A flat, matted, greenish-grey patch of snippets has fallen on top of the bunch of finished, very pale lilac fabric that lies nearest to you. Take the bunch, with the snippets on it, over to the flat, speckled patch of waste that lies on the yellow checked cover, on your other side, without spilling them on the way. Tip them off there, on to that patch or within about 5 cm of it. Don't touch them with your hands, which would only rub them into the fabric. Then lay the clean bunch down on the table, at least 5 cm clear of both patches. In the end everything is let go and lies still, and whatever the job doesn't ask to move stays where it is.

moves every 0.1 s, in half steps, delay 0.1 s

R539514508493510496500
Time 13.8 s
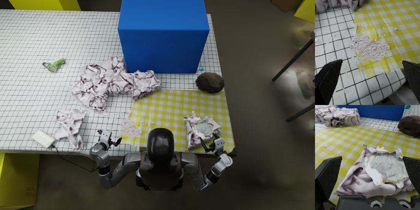C562 R574753331465529589593503536083e562755262 L439753332535557574592496460082e437750268

R576528516486520491500
R602536521480526488500
R608540520480528488500
R604542519480528488500
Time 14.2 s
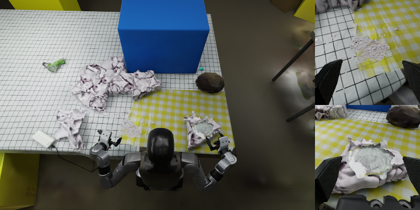C562 R589758334478540589597501524083e567754266 L439753332535557574592496460082e437750268

R600544518480526488500
R592546519480524488500
R588548518480522490500
R580550518480520490500
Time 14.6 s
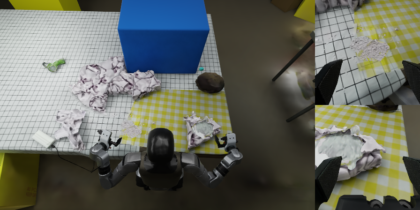C562 R607768338495553585600497508083e574751273 L439754332535557574592496460082e437750268

R576550518480518490500
R572550519480518490500
R572550519480518490500
R547532510487512491500
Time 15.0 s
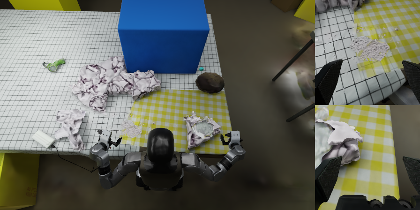C562 R619777341507562578600493498083e577749279 L439754332535557574592496460082e437750268

R522514500493504494500
R506498499
R504494503
R503490505
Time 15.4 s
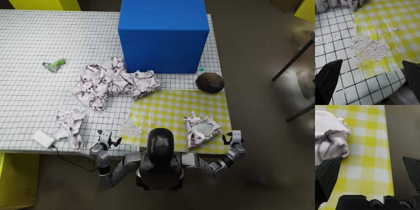C562 R620779341508564576600492496083e578748282 L439754332535557574592496460082e437750268

R505490505
R503490505
R502494502
R500496502
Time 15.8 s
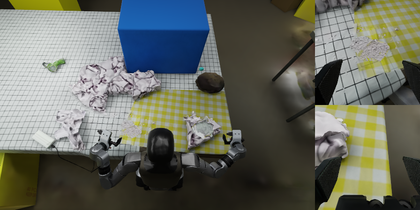C562 R621778341508564577599490497083e578748282 L439754332535557574592496460082e437750268

hold
hold
hold
hold
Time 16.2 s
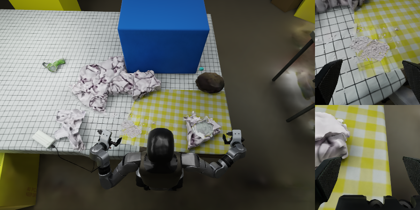C562 R620778341508564577599490497083e578748283 L439754332535557574592496460082e437750268

R505512513498512508481
R509524528497522516481
R509540535494528521472
R506548530489528522481
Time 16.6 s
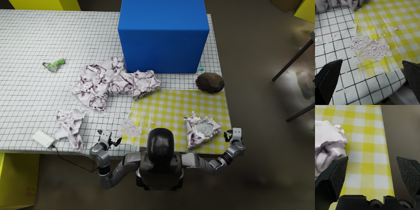C562 R621781347512564576599499485052e578749288 L439754332535557574592496460082e437750268

R500556531490526520485
R495562534490524518492
R490566537489522516490
R484572538489520516493
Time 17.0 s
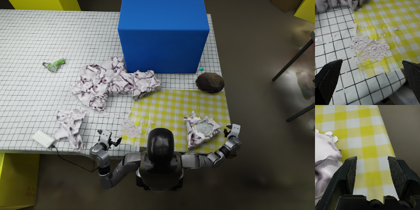C562 R621789355516568571595509470037e577749297 L439754332535557574592496460082e437750268

R487552522490512510500
R491532504493504505500
R496514499
R495504503
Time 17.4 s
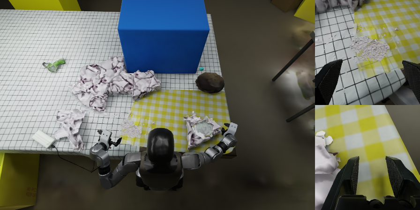C562 R620794356517571568593511466035e576748301 L439754332535557574592496460082e437750268

R495504503
R495500505
R497502504
R497500504
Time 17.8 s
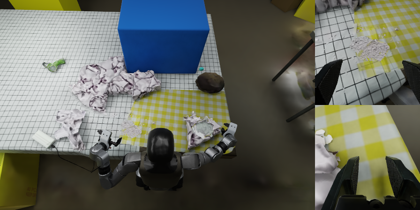C562 R620794356517572568594510466035e576748302 L439754332535557574592496460082e437750268

hold
hold
hold
R487500502500484500500
R475500503500470500500
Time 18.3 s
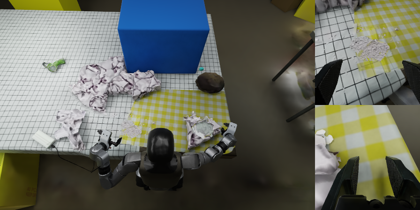C562 R618794357512571569595511472035e577748302 L439754332535557574592496460082e437750268

R465502501500462500500
R459502500500458500500
R455500493500456500500
R453504480498454500500
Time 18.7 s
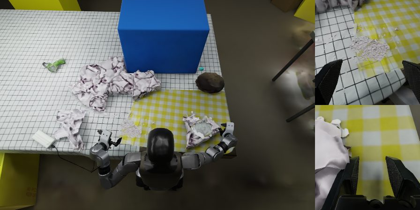C562 R613794357497571570599511493035e577747301 L439754332535557574592496460082e437750268

R453502472500456500500
R455498470500458500500
R455496470502466500500
R451496470502472502500
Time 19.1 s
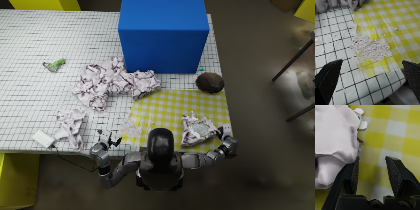C562 R604795350479573565597510520035e577749295 L439754332535557574592496460082e437750268

R456494475504480503500
R463490482505486503500
R479490492505494503500
R490490500505498503500
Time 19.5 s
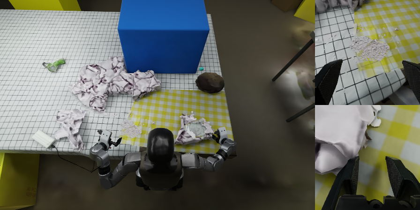C562 R599795346473573563595509529035e576751289 L439754332535557574592496460082e437750268

R500492502505502505500
R500496500503502505500
R500496500503504505500
hold
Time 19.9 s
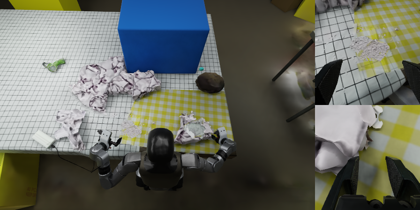C562 R598794347473572564595510529035e576751289 L439754332535557574592496460082e437750268

hold
hold
hold
hold
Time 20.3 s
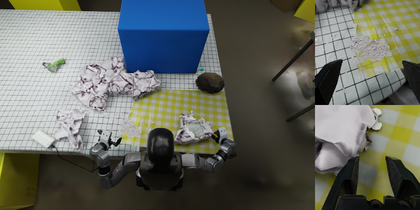C562 R598794347473571565595511528035e576751289 L439754332535557574592496460082e437750268

hold
hold
hold
hold
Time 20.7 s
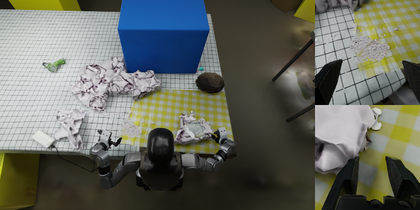C562 R598794347473571565595511528035e576752288 L439754332535557574592496460082e437750268

R488500498500498500500
R476500497500496500500
R457498499500492500500
R447496501500490500500
R436496501502490498500
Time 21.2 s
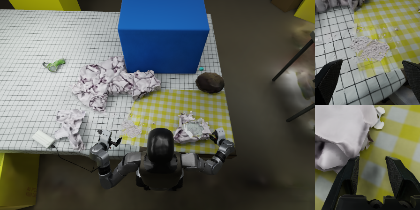C562 R591794345470571564594511531035e574754284 L439754332535557574592496460082e437750268

R432496502502488498500
R428496502502488500500
R428496502500488500500
R427498499500490500500
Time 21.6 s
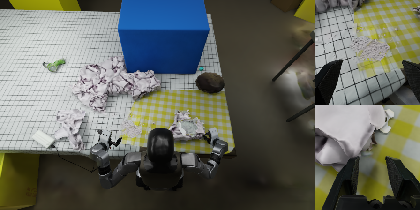C562 R579794345466571562592512537035e569757280 L439754332535557574592496460082e437750268

R429498500500492498500
R429498496500494498500
R431500496
R431500496
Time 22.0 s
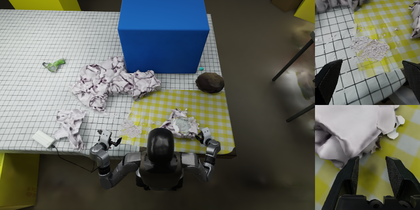C562 R566794345464570562591512539035e565760277 L439754332535557574592496460082e437750268

R429500496
R434500495
R438500493
R448502495
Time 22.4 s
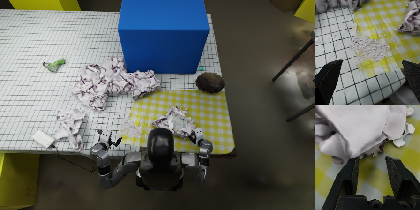C562 R557793344464570562591512539035e561762275 L439754332535557574592496460082e437750268

R458502496
R483500494506488489500
R504498491512476480500
R518496491517466475500
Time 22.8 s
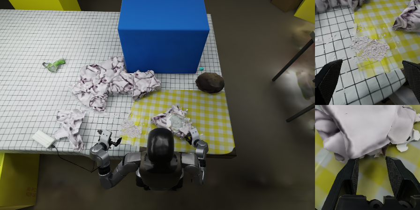C562 R554793343464570562588504547035e560761272 L439754332535557574592496460082e437750268

R520496494519466475500
R522496494519466475505
R522496494519466475505
R521496496519466475500
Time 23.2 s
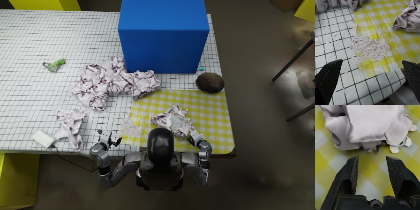C562 R557792342461568562576486564038e564758270 L439754332535557574592496460082e437750268

R521498498521468476500
R520498502521468476500
R518498504521468476500
R517498506520468473500
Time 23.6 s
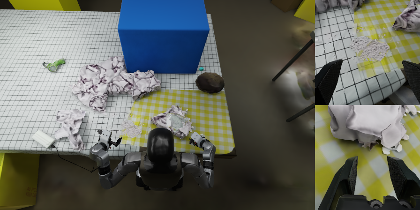C562 R561791343458565563559467574039e568755270 L439754332535557574592496460082e437750268

R517498506522468474500
R519498506521468476505
R517498506521468476505
R517496506521468476500
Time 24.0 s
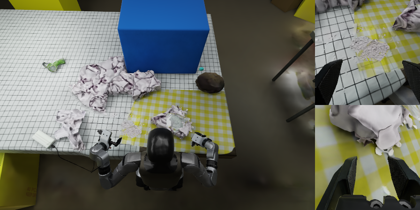C562 R563790344455564563540452578043e571754272 L439754332535557574592496460082e437750268

R518498504521468476500
R520498504519468475500
R518500504519468475500
R515500507521468478500
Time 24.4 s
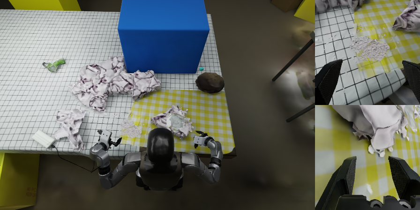C562 R566788346452562562514435575043e574752278 L439754332535557574592496460082e437750268

R513502507521468478500
R511504508519468477500
R508506510519468479500
R506508511519466479500
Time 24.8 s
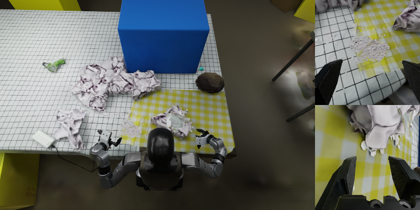C562 R568787349448559562494426566043e577751284 L439754332535557574592496460082e437750268

R506510509519466479500
R507510507517468479500
R509510508517468479500
R509510508515468478500
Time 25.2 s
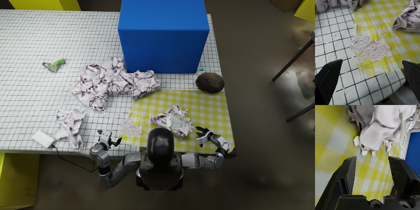C562 R568786354442556559469418548043e578747294 L439754332535557574592496460082e437750268

R511512506515468478500
R507514497507480485500
R506516493500490492500
R503508496e504490501
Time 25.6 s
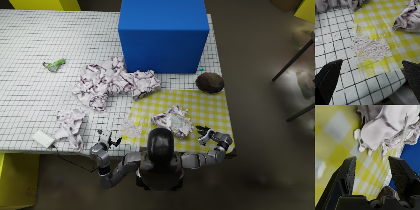C562 R569788354440558555458418540043e579744299 L439754332535557574592496460082e437750268

R502504498
hold
hold
hold
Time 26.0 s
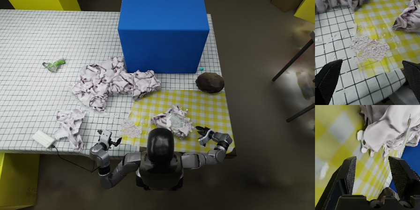C562 R569788354440559555457419540043e580744299 L439754332535557574592496460082e437750268

hold
hold
hold
hold
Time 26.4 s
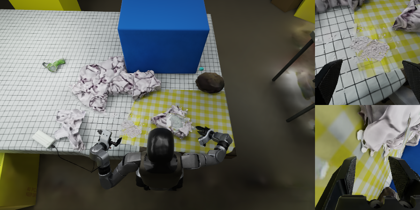C562 R569788354440558555458419540043e580744299 L439754332535557574592496460082e437750268

R489506506498498498500
R478514510498496498500
R467518512498492498500
R467518514498492498500
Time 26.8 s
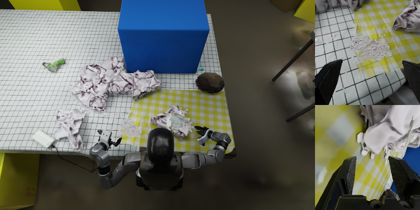C562 R565790356439559553456420540043e578745300 L439754332535557574592496460082e437750268

R467520512497492495500
R469520510497494495500
R471514512498494498496
R472510517
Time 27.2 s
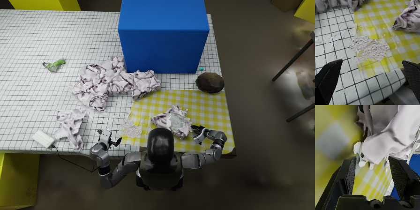C562 R560792359438561550453421539041e576747302 L439754332535557574592496460082e437750268

R474510515500498500495
R477512514e495502505
R479508512500498498492e499500506
R480508510500498500493
